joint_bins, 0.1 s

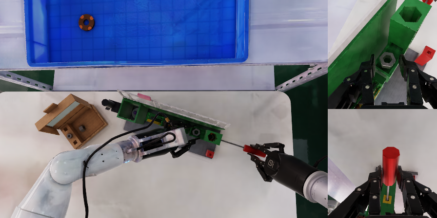R joints 84 -40 -97 77 -87 -34 -146, 420 -207 93, 26 35 -90, -95 26 -18, 22. L joints -70 69 57 -35 71 53 1, 471 -16 100, 24 -71 -67, -95 -32 0, 37. Camera 470 4 870, 10 11 -99, 5 -99 -11

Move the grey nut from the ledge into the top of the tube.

128 128 128 128 128 128 128 0 128 128 128 128 128 128 128 47
